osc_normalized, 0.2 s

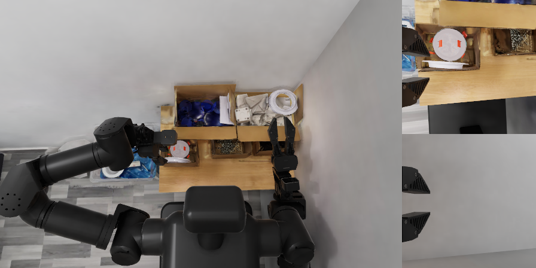R 367 -251 365, 87 13 47, 9 -99 10, 30. L 288 172 208, -1 -21 -98, -100 5 0, 34. Camera 59 19 1176, 31 1 -95, -1 -100 -1

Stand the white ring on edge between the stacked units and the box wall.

done
